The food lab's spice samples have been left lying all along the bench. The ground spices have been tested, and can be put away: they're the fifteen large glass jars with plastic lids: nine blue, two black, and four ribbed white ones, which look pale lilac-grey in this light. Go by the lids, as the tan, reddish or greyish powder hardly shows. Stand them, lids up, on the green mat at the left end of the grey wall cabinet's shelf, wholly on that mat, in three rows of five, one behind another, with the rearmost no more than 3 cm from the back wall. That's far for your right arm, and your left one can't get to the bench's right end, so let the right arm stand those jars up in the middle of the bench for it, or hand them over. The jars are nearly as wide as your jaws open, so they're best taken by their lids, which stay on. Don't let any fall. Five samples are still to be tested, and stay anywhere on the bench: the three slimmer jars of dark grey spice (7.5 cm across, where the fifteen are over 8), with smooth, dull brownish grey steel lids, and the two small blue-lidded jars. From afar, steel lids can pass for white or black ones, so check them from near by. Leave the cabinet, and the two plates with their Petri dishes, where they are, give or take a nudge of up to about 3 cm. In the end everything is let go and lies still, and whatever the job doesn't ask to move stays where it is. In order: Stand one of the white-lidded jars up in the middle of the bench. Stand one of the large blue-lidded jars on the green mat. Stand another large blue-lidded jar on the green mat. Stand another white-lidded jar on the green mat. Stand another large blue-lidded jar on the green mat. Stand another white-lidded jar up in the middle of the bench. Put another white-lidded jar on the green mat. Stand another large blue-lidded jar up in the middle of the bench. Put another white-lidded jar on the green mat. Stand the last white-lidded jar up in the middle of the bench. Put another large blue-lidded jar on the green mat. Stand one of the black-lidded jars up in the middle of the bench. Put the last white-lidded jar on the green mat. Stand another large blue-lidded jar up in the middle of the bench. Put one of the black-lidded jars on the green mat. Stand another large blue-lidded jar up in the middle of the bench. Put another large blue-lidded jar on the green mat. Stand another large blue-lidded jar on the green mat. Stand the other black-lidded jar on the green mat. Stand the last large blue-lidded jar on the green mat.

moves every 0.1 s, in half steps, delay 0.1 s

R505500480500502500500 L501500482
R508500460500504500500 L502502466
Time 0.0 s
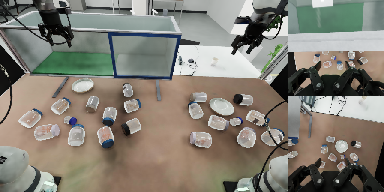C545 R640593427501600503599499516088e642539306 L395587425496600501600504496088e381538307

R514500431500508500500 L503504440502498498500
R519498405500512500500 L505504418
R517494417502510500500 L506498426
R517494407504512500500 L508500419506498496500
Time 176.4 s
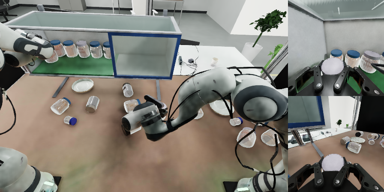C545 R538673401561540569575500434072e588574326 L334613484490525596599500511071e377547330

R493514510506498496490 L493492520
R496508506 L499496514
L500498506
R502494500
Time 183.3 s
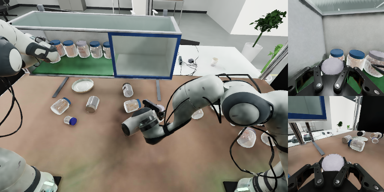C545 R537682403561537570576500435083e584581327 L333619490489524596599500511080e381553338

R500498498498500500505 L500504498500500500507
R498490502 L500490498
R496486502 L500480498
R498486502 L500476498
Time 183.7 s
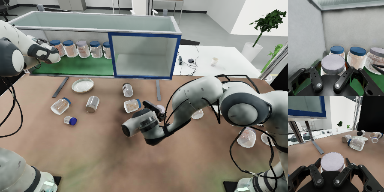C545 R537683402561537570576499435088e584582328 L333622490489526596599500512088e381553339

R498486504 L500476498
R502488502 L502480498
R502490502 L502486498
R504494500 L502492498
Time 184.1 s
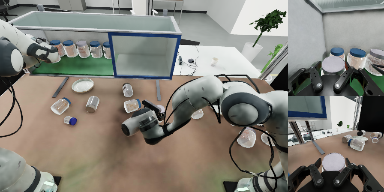C545 R536682403561537570576500435088e584582328 L333619490489524596599500512088e381553338

R502492496 L503498486
R500490492 L505500476498502500500
R495482484 L507498454494502500500
R493472480 L510492431490502501500
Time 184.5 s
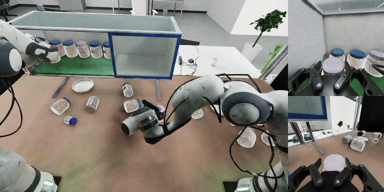C545 R535681403560537571576500435088e584581327 L332619489488524596599499512088e380551336

R488458473 L515488411486502501500
R488448467 L522486397484504503500
R486442461 L537492400484508503500
R484438457 L549498405484512503500
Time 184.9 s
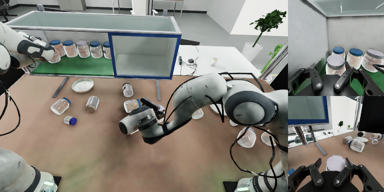C545 R532674400559538571577500436088e585578326 L332616479487529595599498514088e379546328

R490446462 L569510416488518505500
R494454466498502498500 L584518423490522505500
R501470474 L579520436490522505500
R509478479494502498500 L585520441492522504500
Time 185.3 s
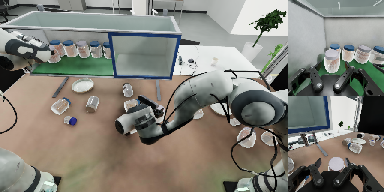C545 R529666397559539571577500436088e586574323 L342618468494534594600498507088e377541318

R517482483492502498500 L587518443496524506500
R519482485490500499500 L593520443496526506500
R519486487492500500500 L576512454498522506500
R521488489490498503500 L578510456500524504500
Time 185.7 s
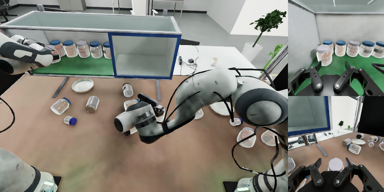C545 R529663396559540570577498436088e587572323 L352621462501536593600498500088e376539312

R526492491486496503500 L582510457500526504500
R528492490484496503500 L592514453500528506500
R526494491486498503500 L576510460500524504500
R530494492484496503500 L580510460502524504500
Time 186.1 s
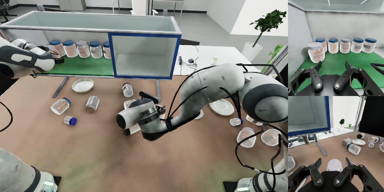C545 R531661396557545569579495438088e591568323 L363623457509536593600498491088e376538308

R534496494482496503500 L584508459502526504500
R538498496480494505500 L594512457502528506500
R534498494484496505500 L576508462502524506500
R538498496482494505500 L580508462502526504500
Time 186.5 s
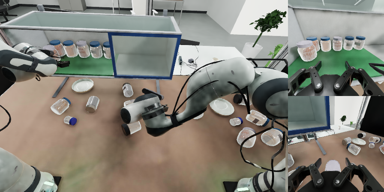C545 R534660397554551567581492441088e596563323 L374626453518536592598498482088e375537304

R540500494480494503500 L582508461502526504500
R544500496478494503500 L592510457502530504500
R538500496482496503500 L576508464502524504500
R540500498482496505500 L580508462502524502500
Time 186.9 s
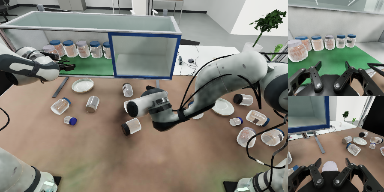C545 R539660399551558564583488445088e602558322 L385628448527536590596498472088e375537302

R542502498480494505500 L584510461502526502500
R546502497476494505500 L594512459502530504500
R540500496482496503500 L574508464502524504500
R540498498482496503500 L576510464500524502500
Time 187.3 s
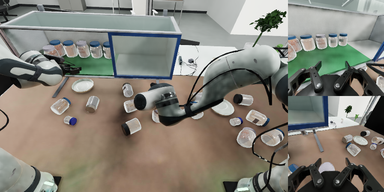C545 R544660400547565560585484450088e607554322 L396631444535535587593498463088e375536301

R540502496480496503500 L582510461502526502500
R542504498476494505500 L592514459502530502500
R536502498482496505500 L576512464500524502500
R540502500482496505500 L576514462500524502500
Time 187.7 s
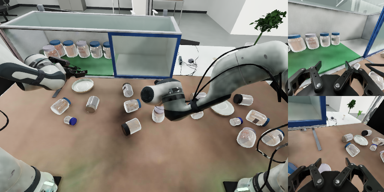C545 R549661402545571555587481454088e612551321 L407633440544535583589498454088e376536301

R540502498480496505500 L580514462500526502500
R544504500476494505500 L592518459502528500500
R536502498482496505500 L574516466500524500500
R538502502482496505500 L576522466500524502500
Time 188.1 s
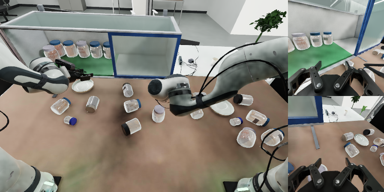C545 R554662404541577549589478460088e617549320 L418635436552534579584498446088e377536301

R538506500480496505500 L578526466500526502500
R540508500476496507500 L590530463500528502500
R534504500482498505500 L572530470498524502500
R536504502482496507500 L575536472498524504500
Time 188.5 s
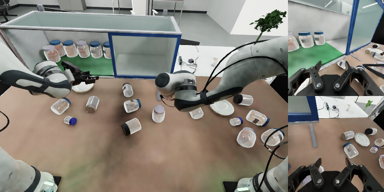C545 R560663406539582542590476465088e621548320 L429637431559532574579498438088e378536301

R536506502480496507500 L579542474498526504500
R540510502478494507500 L591546471498528504500
R532506500484496507500 L571542476498522504500
R532506502482496507500 L573546476498524504500
